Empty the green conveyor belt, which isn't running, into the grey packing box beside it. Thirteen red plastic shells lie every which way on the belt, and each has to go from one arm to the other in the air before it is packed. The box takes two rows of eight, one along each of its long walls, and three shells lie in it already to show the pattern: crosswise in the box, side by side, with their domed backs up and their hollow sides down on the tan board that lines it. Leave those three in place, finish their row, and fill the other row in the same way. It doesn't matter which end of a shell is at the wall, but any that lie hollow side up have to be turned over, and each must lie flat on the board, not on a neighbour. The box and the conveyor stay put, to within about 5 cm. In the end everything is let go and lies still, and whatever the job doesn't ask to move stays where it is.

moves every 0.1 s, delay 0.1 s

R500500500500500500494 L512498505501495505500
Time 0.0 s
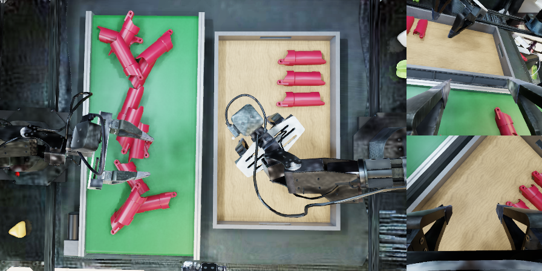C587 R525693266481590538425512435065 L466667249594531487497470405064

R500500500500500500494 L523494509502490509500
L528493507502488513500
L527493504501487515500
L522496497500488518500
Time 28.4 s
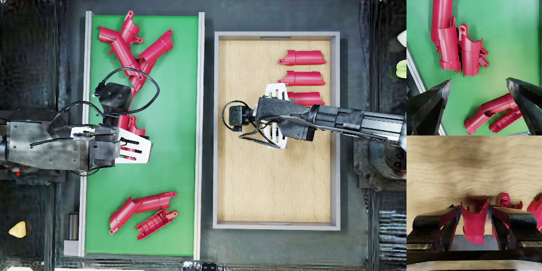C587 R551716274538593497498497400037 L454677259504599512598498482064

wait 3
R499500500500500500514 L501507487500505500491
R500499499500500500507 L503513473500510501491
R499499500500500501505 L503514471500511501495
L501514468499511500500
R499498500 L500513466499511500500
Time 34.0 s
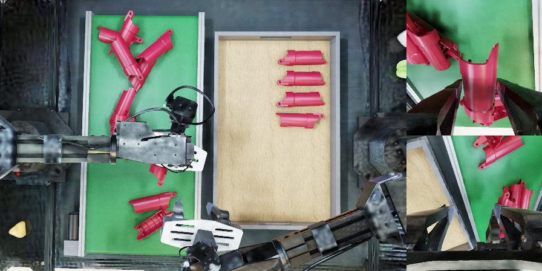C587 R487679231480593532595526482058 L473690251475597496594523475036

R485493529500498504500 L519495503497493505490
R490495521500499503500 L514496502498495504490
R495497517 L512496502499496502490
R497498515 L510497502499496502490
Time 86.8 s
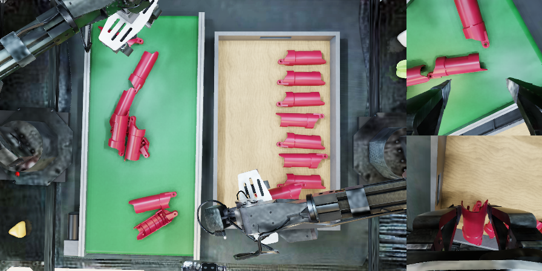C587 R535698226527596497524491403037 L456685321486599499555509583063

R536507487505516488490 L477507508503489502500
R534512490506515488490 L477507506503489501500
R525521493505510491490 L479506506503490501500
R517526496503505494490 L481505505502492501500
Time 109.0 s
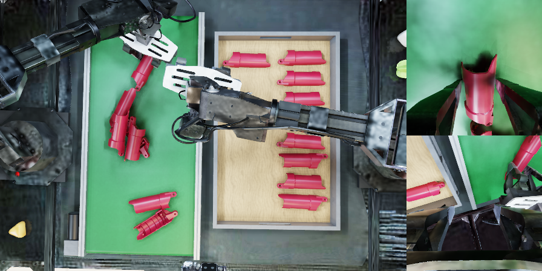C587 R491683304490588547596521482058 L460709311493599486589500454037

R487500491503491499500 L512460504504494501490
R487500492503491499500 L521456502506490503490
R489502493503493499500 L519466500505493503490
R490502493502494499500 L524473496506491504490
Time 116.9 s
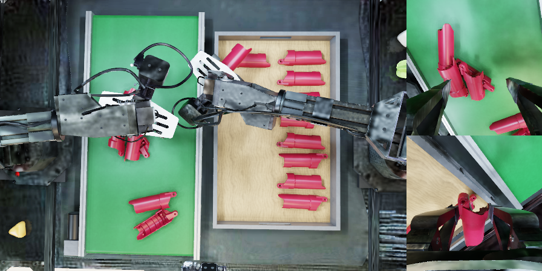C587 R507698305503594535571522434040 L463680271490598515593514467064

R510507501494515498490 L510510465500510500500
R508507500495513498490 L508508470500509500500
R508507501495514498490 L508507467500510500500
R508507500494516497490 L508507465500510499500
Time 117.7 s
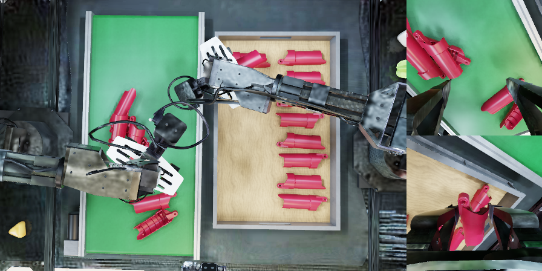C587 R513699304515596522544513411040 L467682247498599515584510446064

R507505499495513497490 L501506468500509500500
R508505498494516497490 L500507466500509499500
R506505498495512497490 L500506473500507499500
R506505498495513497490 L498507470500508500500
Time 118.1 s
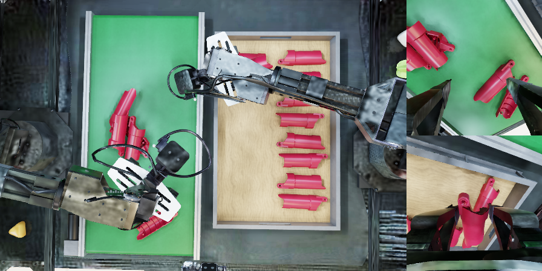C587 R516699303520597514527508404040 L467683236502599514577508437064

R506504497494516496490 L497508468500509500500
R505503497495512497490 L498507476500507500500
R505507499495511496490 L496507472500508500500
R504511497495513496490 L494507470500508500500
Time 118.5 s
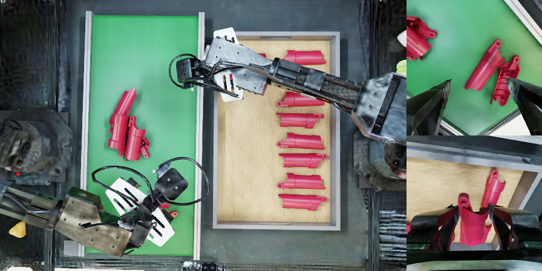C587 R519699302524597505511503401040 L465684225504599513571506430064

R506525496495511496490 L492507466500509500500
R507535496496507496490 L492507467500509500500
R507536496497503496490 L494507475500507500500
R505533495497501496490 L495506479500506500500
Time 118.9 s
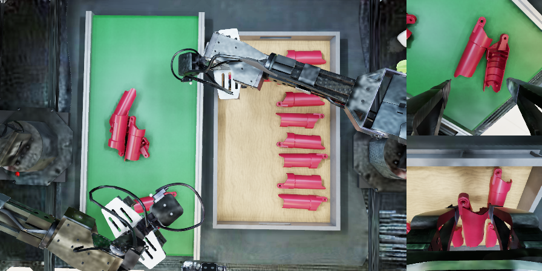C587 R520705301526596499499499400040 L462685214507599512564505423064

R503528496498500497490 L495506482500505500500
R501523496 L495505483500505500500
R502521496498500497490 L496505486501504500500
R503516495498500497490 L498505492
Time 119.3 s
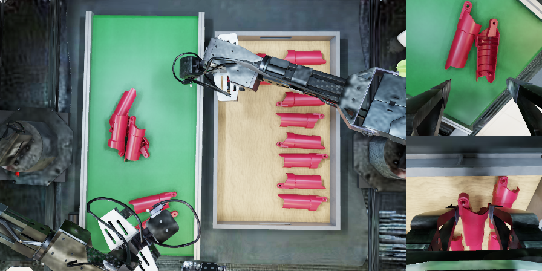C587 R520712301527596498499498400040 L460686208508599510559504419064

R502513496 L499504494501502500500
R502512496 L500504495
R501513497 L499504493501502500500
R501513497 L498504493501502500500
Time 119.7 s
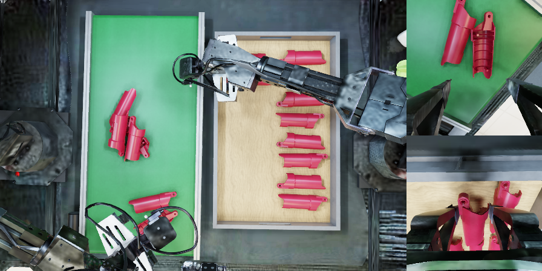C587 R520714301528596498498498400040 L459686205509599510557503418064

R501512497 L498504492501503500500
R501510498 L499504495
R501508497 L501504498
R501507497 L501503499
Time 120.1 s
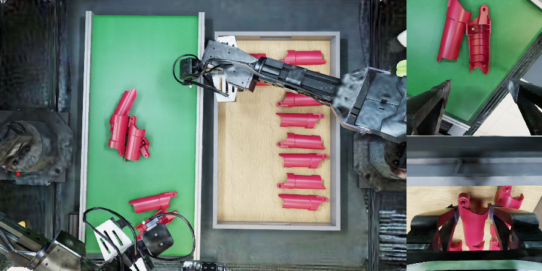C587 R520716301528596497498498400040 L457686203510599510555503417064

R501506497 L501504500
R501506497 L501503500
R501505497 L502503500
R500503498 L502503501
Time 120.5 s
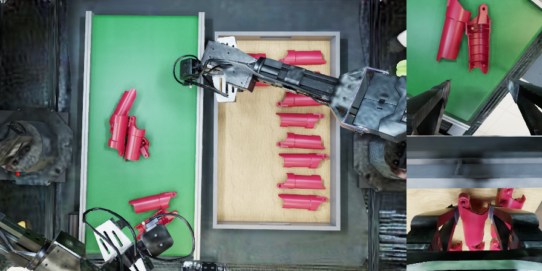C587 R520717301529596497498497400040 L457686203510599510555503417064

L502503500
L501502501
hold
hold
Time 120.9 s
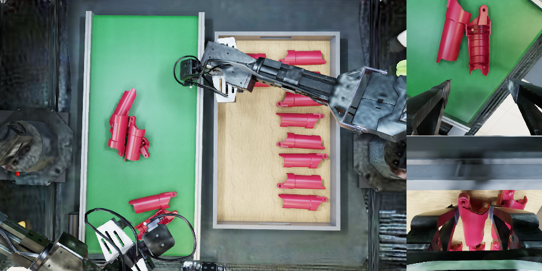C587 R520717300530595496498497400040 L458687203509599511555504416064

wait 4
R500499501500500500514 L497515500497500504495
R500499500500500500507 L493529500495500508495
R500499500500500500505 L492535502495500509500
R500498500 L493538504496498507500
R499496501501500501500 L494541502496498506500
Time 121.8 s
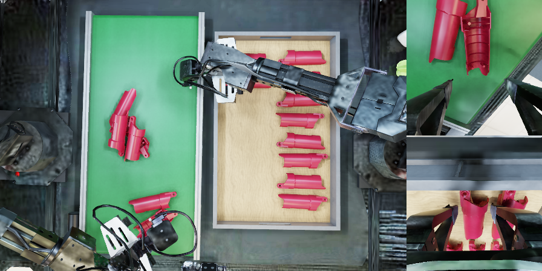C587 R520717300530595496498497400047 L456695201503600505554503416060

R499497501 L496532501497499504500
R498483501 L496526503499499503500
R498468502501500502500 L496523504
R492457500503499507512 L496520504
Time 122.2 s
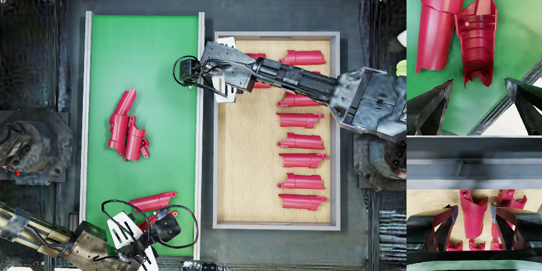C587 R520716300530595496498497400047 L456705201500600502554502416060

R485453498504499511512 L496517503
R487464497504499510508 L495511503
R483478492504499513500 L499504501499500500500
R479489490506499516500 L502499498
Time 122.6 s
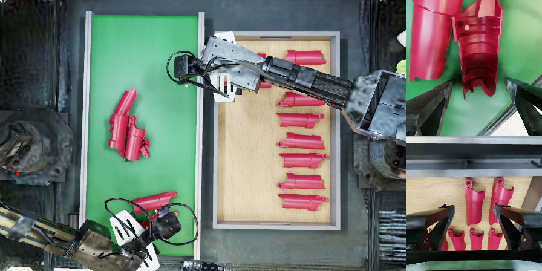C587 R516704300521598500499500400058 L455709201500600502554502416060

R474494488506499519500
R472495486506498521500
R471493487505499522500
R472492487505500522500
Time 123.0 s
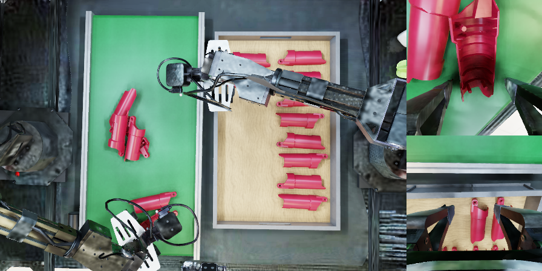C587 R506704296499600507501507400058 L456709200500600502554501416060

R473490486504500521500
R474489485504499521500
R475487484503499521500 L501500501499500499460
R476486484503500521500 L501500501500500499460
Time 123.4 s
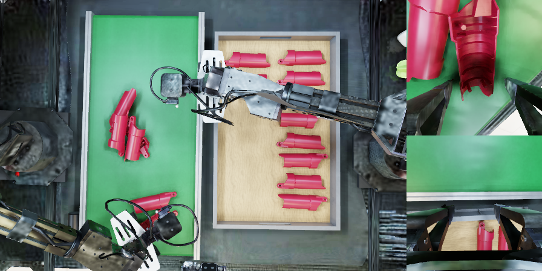C587 R495702291474596511500512401058 L456709200500600502554501416053

R479485484502500521500 L500500501500499500460
R480485483501500521500 L500500501500499500470
R482485483501500521500 L500500501500500500470
R483485482501500520500 L499500501500500500470
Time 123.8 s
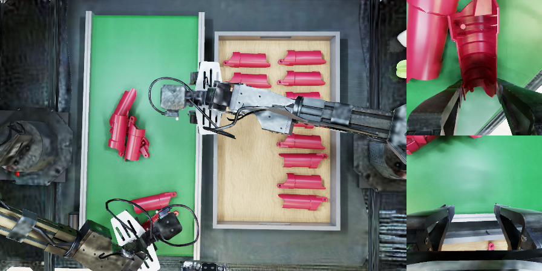C587 R486698286452587513497514401058 L456709200500600501554501416032

R486485482500499520500 L503485500499499499490
R488484482500499519500 L505470497498499498490
R493488488500500513500 L506471497498500497490
R494488488500499513500 L505468498496503495490
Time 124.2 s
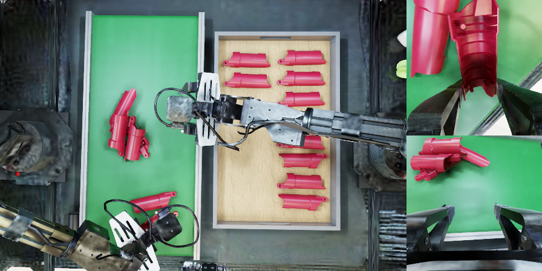C587 R480694280434574513495513401058 L456705200501600501554500416032

R495487485499499515500 L503466501494505494490
R495484483498499518500 L505474502491507489490
R496484480498499519500 L507488503489509486490
R499484481498499518500 L509500503489510484490
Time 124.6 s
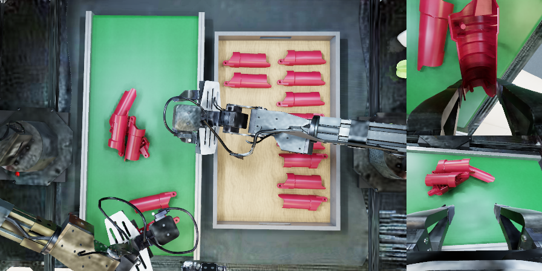C587 R476690275422561511494511401058 L458695200510599493548489413032

R500485481498498518500 L511504504489509482490
R503485482498498517500 L512503506490508481490
R504485481498498517500 L511503507491508480490
R507485481498497516500 L511501510493507479490
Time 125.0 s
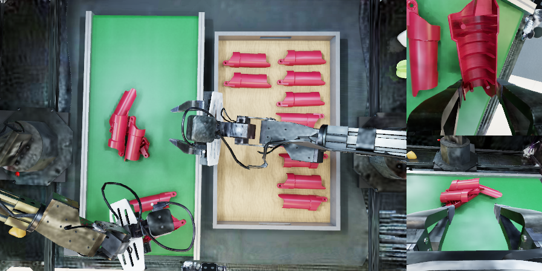C587 R475685268410544508495507400058 L461696202528593478533469411032

R509486481497497516500 L510499511495506478490
R511486483496497516500 L509498514497505478490
R513486483496497515500 L509496516498504478490
R514486483496497515500 L507495519499503478490
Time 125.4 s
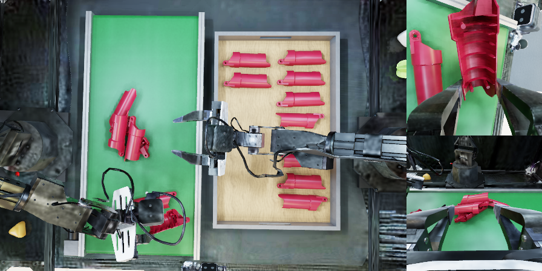C587 R476679262404526504497502400058 L464695206549582470517457411032

R516485483496497514500 L506494522501503478490
R517486484496497514500 L504493524503502477490
R518487485496497514500 L502492525504501477490
R518488486496497513500 L500492527505499478490
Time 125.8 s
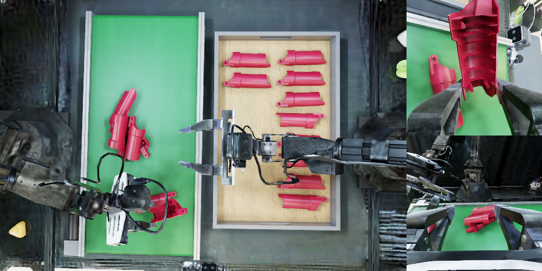C587 R480673256400509499501498400058 L465692214568566468502455411032

R519488486496497513500 L499491528506497479490
R518489487495497512500 L500491531506495481490
R518490487495497512500 L501490532507495480490
R515494488496497510500 L504490532509495481490
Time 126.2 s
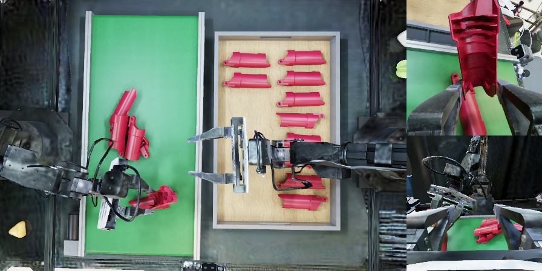C587 R484668251400493496505493400058 L465687223584548473492462408032

R513497489496497509500 L506491530511496482490
R506506491497497506500 L511490526510496484490
R500511494498498503500 L514491522509496487490
R497514495 L513494516507498490490
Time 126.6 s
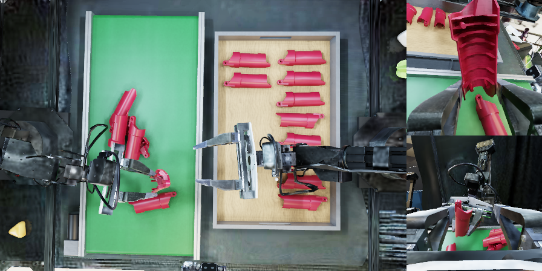C587 R487664248402481493509490401058 L468682233594530482490473404032

R496510495 L510497511506499493490
R495509497 L509498508504499495490
R494509498 L509499505503499496490
R494509498 L510498504503500496490
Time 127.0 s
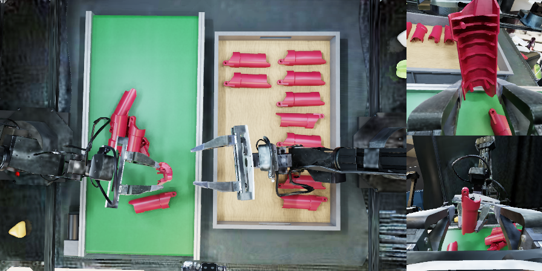C587 R485667246402481492510490401058 L471681237596523486490479403032

R495508498 L510497504503500496490
R496507498 L510497504502500496490
R496508498 L510497504502500497490
R495508498 L510497504502500497490
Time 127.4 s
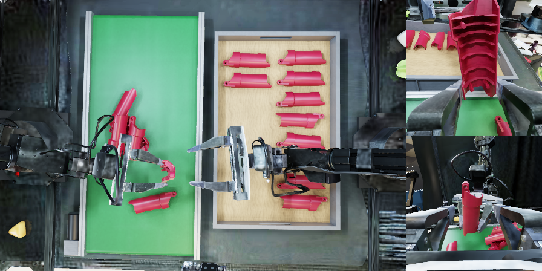C587 R483668246402481492510489401058 L473680238597519486489482402032

R497506498 L507499502
R499505499 L505499501
R500505500 L503500499
R501504500 L503500499
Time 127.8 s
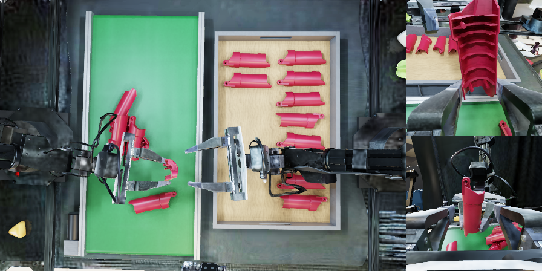C587 R482669246402481492510489401058 L475679239597518486489484402032

R501503500 L502500500
R501503500 L502501500
R500504500
R500504500
R501502500
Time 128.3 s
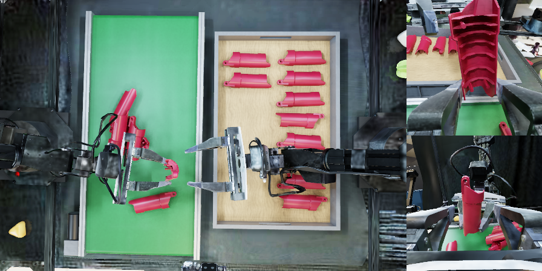C587 R482670246402481492510489401058 L475679239598517486489484402032

hold
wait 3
R488496500497503500500
R477492500495506499500
R471490499496505500500
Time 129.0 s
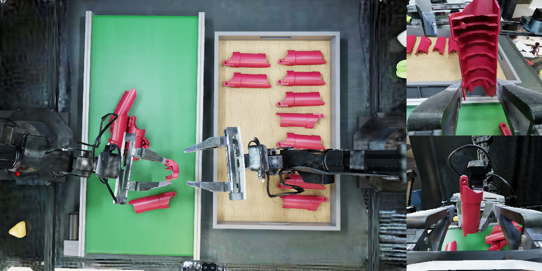C587 R480670246402481495508487401058 L475680239598517486489484402032

R472491499498503500500
R477494501
R482494502
R489496501
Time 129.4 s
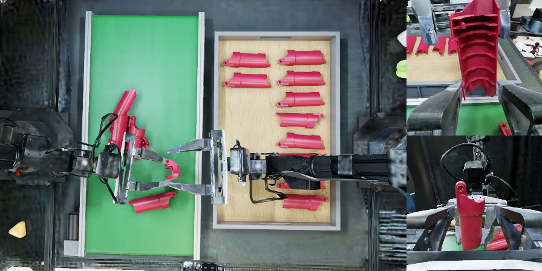C587 R472668246402482499504484401058 L475680239598517486489484402032

R494495501
R496497500
R497497501
R497496501
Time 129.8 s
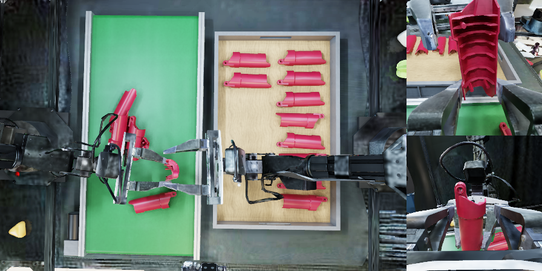C587 R471668246402482499504484401058 L475680239598517486489483402032

R498495501
R497495501
R498496501
R499497501500500501460
R499499501500500500460
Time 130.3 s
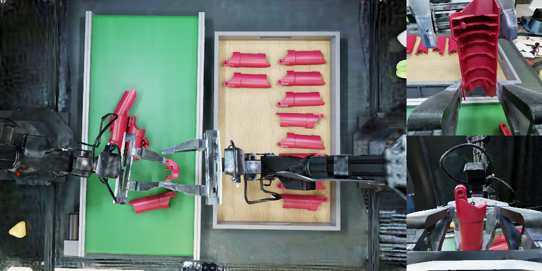C587 R470667246402481499504485401052 L475680239598517486489483402032

R500500500500500500460
R500500502500501500462
R500500502500501500462
R500500501499500500462
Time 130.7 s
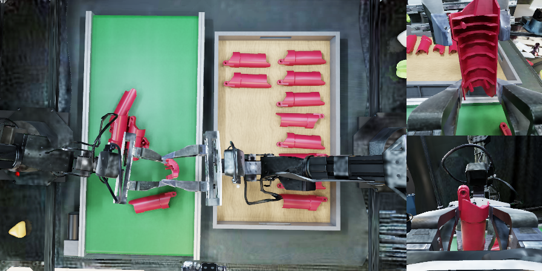C587 R470667245402481498505485401039 L475680239598517487489483402031

R500499502 L500500499500500500534
L500500499500500500534
R506503503500501497490 L485499499500501500528
R512507501501500495490 L470498500500501501508
R513506501501500495490 L469500500
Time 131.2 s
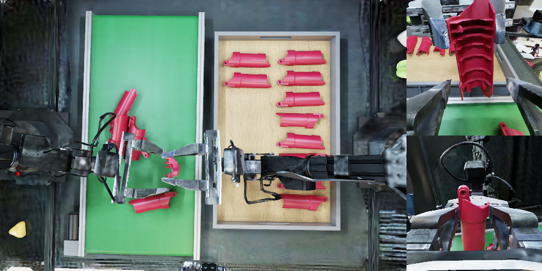C587 R471668246401483499504484401039 L473678240598516487490483402063

R503502505502501493490 L466505496500501504500
R492502512503501489490 L461509494500501507500
R486499515504502488490 L457511492499502508500
R485499518504502485490 L467512481496506512500
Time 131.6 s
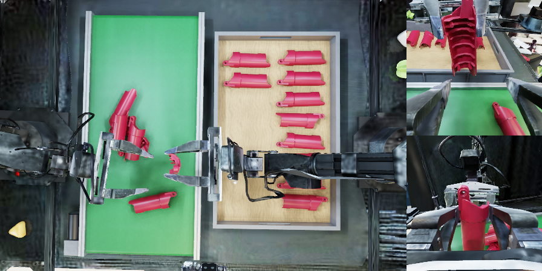C587 R471671249400494500500486401039 L462678239597519486490483402063

R487500517504501481490 L479512473493508515500
R491502520505500479490 L490514466494510519500
R495502522505501478490 L498514464494510520500
R500501523505501479490 L503512466496509520500
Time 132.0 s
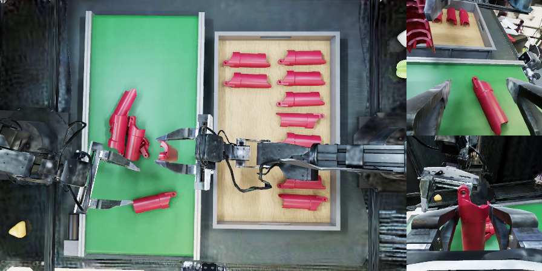C587 R467675256402519503496491400039 L455681231591535477485474405063

R505502522505501478490 L505511468497508520500
R510502521504500478490 L504510470498507520500
R514503522504501478490 L503509472499507519500
R518504523503501479490 L502508476500505519500
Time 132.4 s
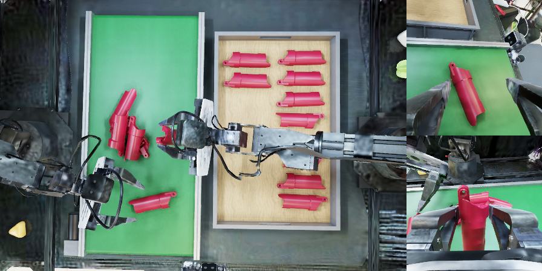C587 R470679264411546506493499400039 L457685221578554467484466407063

R521507524503501479490 L502507480502503519500
R523510523502501479490 L501507485506503518500
R525513521502500478490 L501505487507504517500
R529515520501500478490 L500505490506502516500
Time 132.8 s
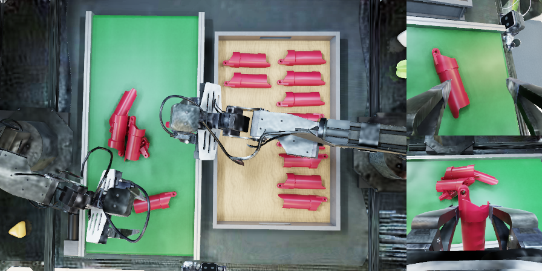C587 R479685273428568509492504400039 L457687214562570466490464407063

R531518519501500478490 L499504492505500516500
R521512514500500485490 L499502494504501511500
R522513513500500485490 L499501495504500510500
R526516512499499483490 L500500497505498511500
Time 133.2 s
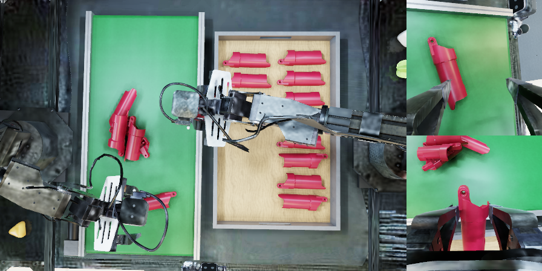C587 R489690279446583509493506400039 L458689212549582470496468405063

R522514510499499486490 L499500498504499509500
R525515510499499485490 L499499499505499509500
R528516510498499483490 L500498500505498510500
R523513508498499486490 L500498500504498508500
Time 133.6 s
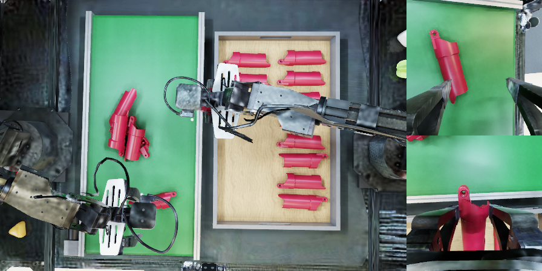C587 R499695283462592507495506400039 L458690212539589476502473404063

R526511509497499485490 L500498501505498508500
R531512509496499483490 L500497503506496509500
R524510507497499487490 L500497502505497507500
R526511505496499486490 L500496502505497506500
